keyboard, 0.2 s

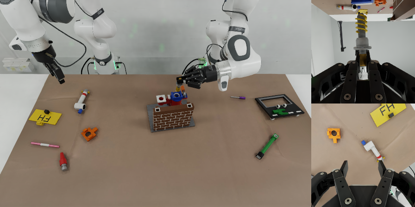R -423 580 577, -1 100 0, -72 -1 70, 66. L 114 611 597, -97 24 -6, 6 -3 -100, 14. Camera 876, 1 80 60, 100 -1 0

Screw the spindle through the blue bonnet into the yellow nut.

L> f2 x14
